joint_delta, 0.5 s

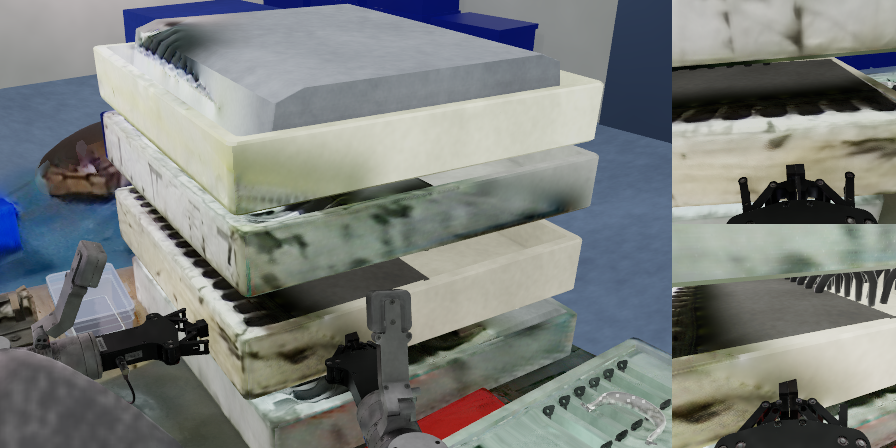R joints 21 11 -23 -64 19 -9 28, 603 -16 181, 73 69 -1, 69 -73 0, 0. L joints 1 11 -1 -86 -11 -4 -34, 536 163 179, 86 -51 -3, -51 -86 1, 0. Camera -90 -397 703, 79 46 -42, 51 -86 1

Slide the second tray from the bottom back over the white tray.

R511499500514502497508500 L487505516505492498512500
